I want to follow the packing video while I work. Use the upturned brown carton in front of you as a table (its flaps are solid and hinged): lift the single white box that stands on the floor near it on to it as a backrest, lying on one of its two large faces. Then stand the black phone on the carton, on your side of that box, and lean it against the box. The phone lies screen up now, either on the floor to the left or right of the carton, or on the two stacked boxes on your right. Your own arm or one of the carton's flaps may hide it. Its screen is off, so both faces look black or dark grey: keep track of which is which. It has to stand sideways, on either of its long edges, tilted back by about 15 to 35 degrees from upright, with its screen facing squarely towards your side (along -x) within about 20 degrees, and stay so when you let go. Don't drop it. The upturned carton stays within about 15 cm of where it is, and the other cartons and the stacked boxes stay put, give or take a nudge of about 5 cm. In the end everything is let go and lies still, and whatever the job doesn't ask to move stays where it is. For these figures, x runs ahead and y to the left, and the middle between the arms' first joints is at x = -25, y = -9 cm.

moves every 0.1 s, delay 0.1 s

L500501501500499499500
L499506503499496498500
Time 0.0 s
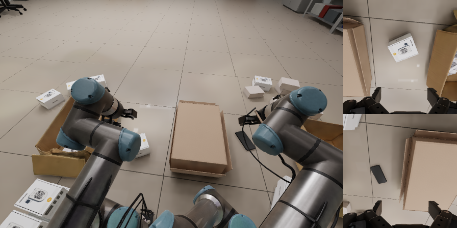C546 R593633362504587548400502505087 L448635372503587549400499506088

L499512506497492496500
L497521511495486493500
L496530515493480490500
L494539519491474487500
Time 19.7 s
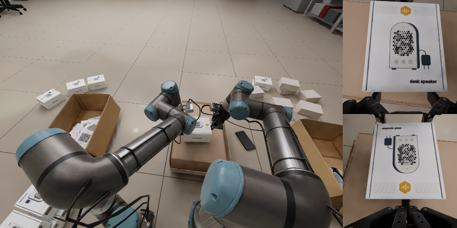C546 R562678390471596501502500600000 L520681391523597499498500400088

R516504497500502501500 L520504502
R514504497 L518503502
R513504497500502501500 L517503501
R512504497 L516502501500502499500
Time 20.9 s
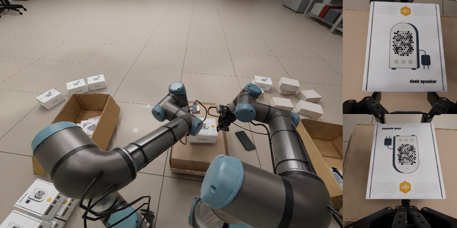C546 R571681389471596502506499600000 L529684391524597498495500400088

R500506499 L504505500
R500506499 L504505500
R500505499 L504505500
R500505499 L504504500
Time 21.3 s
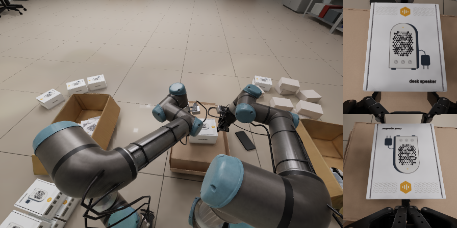C546 R571682389471596503506499600000 L529685391524597499495500400088

R500505498 L504504500
R500505498 L504504500
R500505498 L504504500
R500505498 L503504500
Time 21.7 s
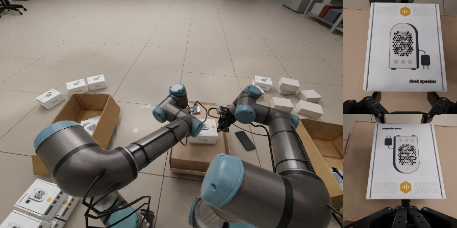C546 R572683389471596503506499600000 L529686391524597499495500400088

R500505498 L503504500
R500505498 L503505500
R500504499 L503504499
R499503499 L503504499
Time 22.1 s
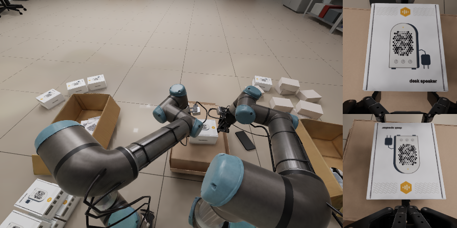C546 R572684389471596503506499600000 L530687392524597499495500400088

R499503499 L503503499
R499502499 L502502499
R499502499 L502502499
R499501499 L502501499
R499501499 L502501499
R499501498 L502501499
R499501498 L502501499
R503501498 L498501500
R508500498 L493500500
R510491498499500501514 L490491500
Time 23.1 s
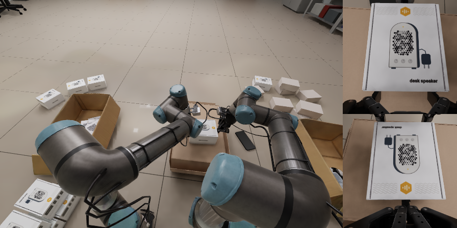C546 R572684389471596503506499600000 L530687391524597499495500400088

R513481498500500500506 L487482501
R514472499500500500540 L487473500493499497500
R514466498500500500540 L488467500487497494500
R514463498500500500540 L489465498481495491492
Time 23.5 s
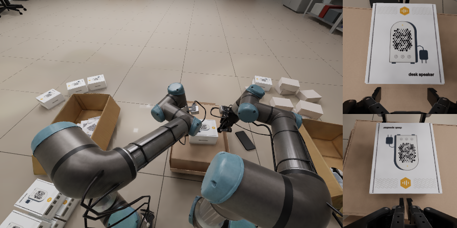C546 R575681389470595502506500600009 L527684391525597497495498400088

R513463498500500500540 L489465497476494489492
R513463498500500500540 L490465496473493488476
R514464498500500500540 L490465495471492487476
R514464498500500500540 L490465494470492487466
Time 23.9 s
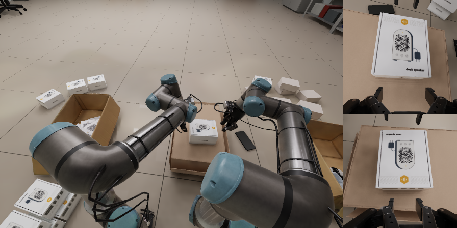C546 R578672388470595502506500600047 L525676391533592481498481402081

R515464498500500500539 L491465493470491486469
R515465498500500500534 L491465492470491486476
R515465498500500500523 L491466491470491486482
R516465498500500500508 L491466490470491486492
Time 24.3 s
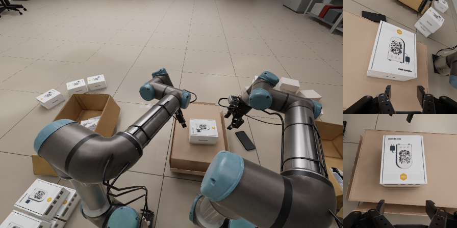C546 R581664388470595502506500600083 L522667389545581462501457410051

R516466498 L491466490470492486500
R516466498 L492466490470492486500
R516466498 L492466490470491486500
R515468498 L492467490472492487500
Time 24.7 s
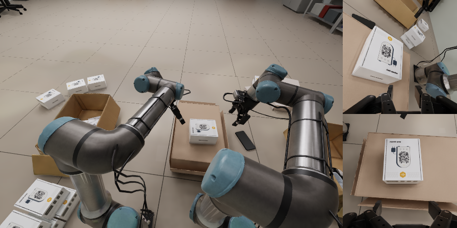C546 R585655388470595502506500600087 L520659386556563447500436424046

R514469498 L492469491473492488500
R511478498 L494477494480494491500
R507485498 L496485497487496494500
R504492499 L498491499493497497500
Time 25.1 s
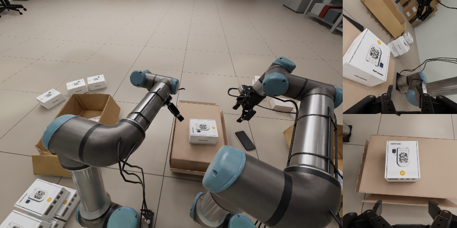C546 R588648388470595502506500600087 L518652383565545439497421439046

R502496499 L499496500496498498500
R502498499
hold
hold
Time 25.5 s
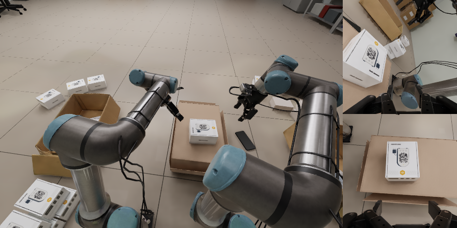C546 R589647388470595502506500600087 L518651383567541438497418443046

hold
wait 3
R501503502500501499500
R508511507499505498500
R518523513497510497500
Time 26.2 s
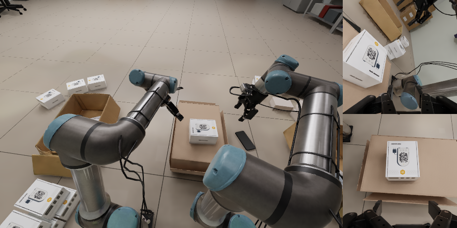C546 R589647388470595502507500600087 L518651383568540438497418443046

R531538521495517496500
R543554528493524495500
R555569533492530494500
R563583536491536492500
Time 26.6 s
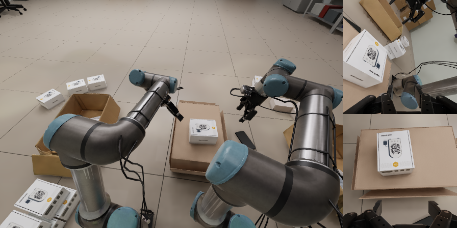C546 R596655392474596502519503598087 L518651383568540438497418443046

R569594536491540491500
R573603534491544490500
R556581524493535492500
R556585520494536492500
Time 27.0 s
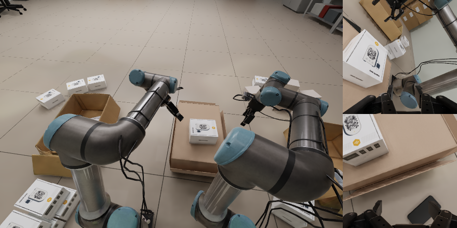C546 R612676401481598502549507587087 L518651383568540438497418443046

R555587516494538492500
R557595513494541491500
R557599509495543491500
R554597505496542491500
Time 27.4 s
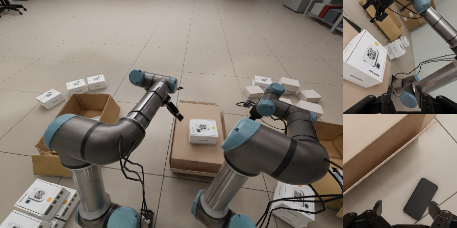C546 R625697406489599502574507567087 L518651383568540438497418443046

R548590501497539492500
R540578498497535493500
R532564496498529494500
R522547496499521495500
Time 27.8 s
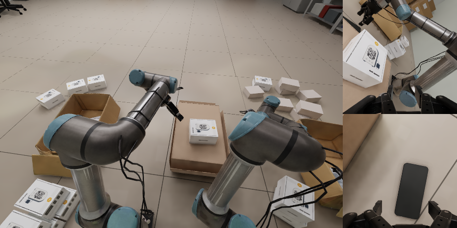C546 R637718407497600501592503539087 L518651383568540438497418443046

R514530497499514497500
R508518498499508498500
R504509499500504499500
R502505499
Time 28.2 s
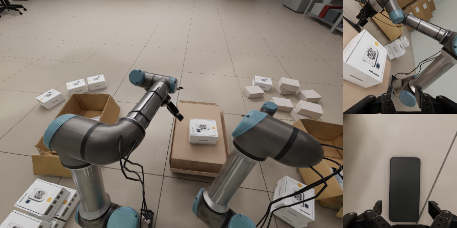C546 R641727406500600500597500526087 L518651383568540438497418443046

R501503499
hold
hold
hold
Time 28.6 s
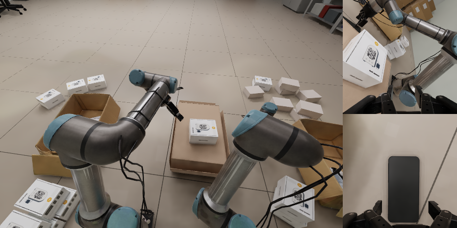C546 R642728406500600501597499525087 L518651383568540438497418443046

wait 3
R499504501
R499508502
R499511502
R499513502
R499513502
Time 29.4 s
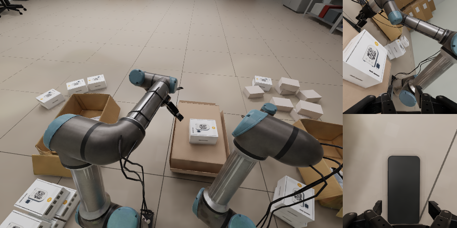C546 R642730406500600501597500525087 L518651383568540438497418443046

R499513502
R499512502
R498511502
R498510502
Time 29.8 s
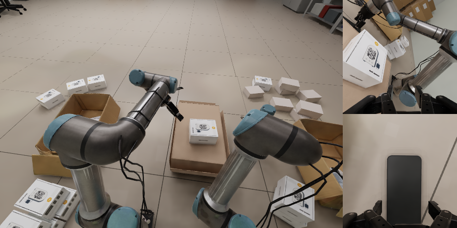C546 R642733406500600501597500525087 L518651383568540438497418443046

R499509502
R499508502
R499508502
R499507501
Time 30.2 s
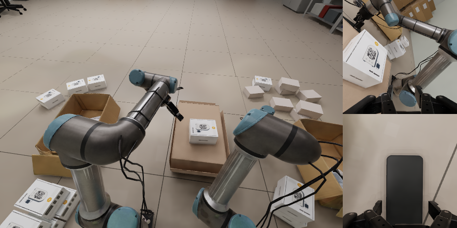C546 R641735407500600501597500525087 L518651383568540438497418443046

R499506501
R499505501
R499505501
R499505501
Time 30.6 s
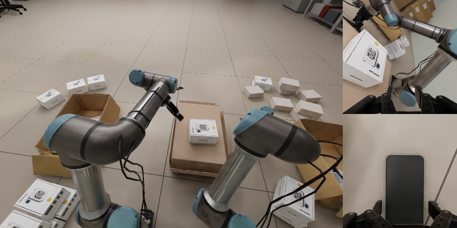C546 R641736407500600501597500525087 L518651383568540438497418443046

R499504500
R499504500
R499504500
R500504500
